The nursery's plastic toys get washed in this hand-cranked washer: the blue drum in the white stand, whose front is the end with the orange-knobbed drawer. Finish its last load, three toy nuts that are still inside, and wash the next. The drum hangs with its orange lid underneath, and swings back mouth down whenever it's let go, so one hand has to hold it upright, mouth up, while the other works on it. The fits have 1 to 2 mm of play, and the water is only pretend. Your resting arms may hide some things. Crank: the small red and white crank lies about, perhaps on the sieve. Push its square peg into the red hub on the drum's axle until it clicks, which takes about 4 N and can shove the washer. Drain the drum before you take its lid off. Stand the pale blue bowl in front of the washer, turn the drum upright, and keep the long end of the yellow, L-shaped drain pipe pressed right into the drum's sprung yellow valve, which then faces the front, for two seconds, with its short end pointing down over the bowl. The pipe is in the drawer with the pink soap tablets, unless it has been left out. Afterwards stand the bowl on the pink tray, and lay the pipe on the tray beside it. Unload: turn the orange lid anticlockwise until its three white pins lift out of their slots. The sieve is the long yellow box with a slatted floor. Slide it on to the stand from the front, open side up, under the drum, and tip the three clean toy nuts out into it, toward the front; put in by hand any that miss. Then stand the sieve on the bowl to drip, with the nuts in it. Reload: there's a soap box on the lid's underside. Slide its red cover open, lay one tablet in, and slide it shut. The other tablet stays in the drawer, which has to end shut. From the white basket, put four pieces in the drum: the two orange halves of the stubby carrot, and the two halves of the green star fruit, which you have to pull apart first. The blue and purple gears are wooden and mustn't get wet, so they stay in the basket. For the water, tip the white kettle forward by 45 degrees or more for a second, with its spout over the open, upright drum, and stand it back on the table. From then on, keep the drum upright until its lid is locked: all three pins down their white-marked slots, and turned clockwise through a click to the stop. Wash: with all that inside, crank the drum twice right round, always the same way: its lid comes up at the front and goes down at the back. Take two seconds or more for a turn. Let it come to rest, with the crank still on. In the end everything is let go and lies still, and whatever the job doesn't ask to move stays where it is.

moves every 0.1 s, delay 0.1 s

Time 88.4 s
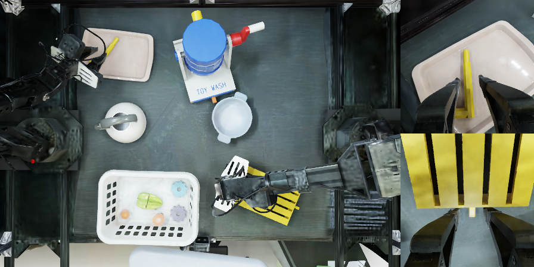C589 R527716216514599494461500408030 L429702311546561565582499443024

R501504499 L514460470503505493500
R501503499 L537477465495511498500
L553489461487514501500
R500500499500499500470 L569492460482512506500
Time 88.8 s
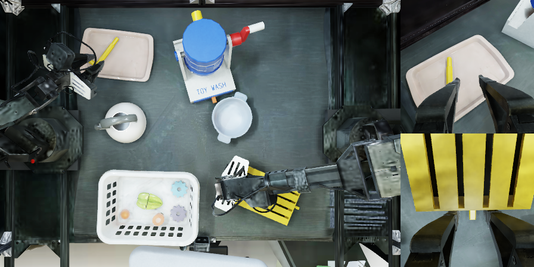C589 R528716216514599494461500408030 L438693299555561557576491436024

R500500499500500500470 L574493461481509510500
R499500499499500500484 L577494464485505515506
R500500500499500500493 L577494465487500516506
R500500501500500500493 L577494465491494515505
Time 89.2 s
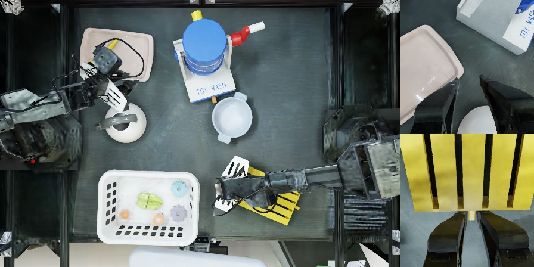C589 R528717216514599494462500408008 L464693286547580537575487435029

R499499500500500500492 L578493464493491513500
L577493461497488510500
L575494460500487509500
L565494461502488505500
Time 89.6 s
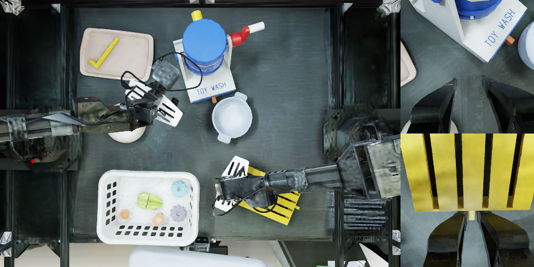C589 R528717216514599494462500408008 L489693274528589537585495448031

L556493465503490503500
L543494475502492500500
L534494482502494499500
L528496489502495498500
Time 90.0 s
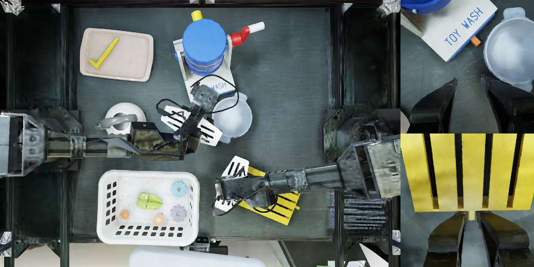C589 R528717216515599494462500408008 L505695264520589540591499458031

L525499492502495499500
L520503497502497499500
L514506503502498499500
L509500504
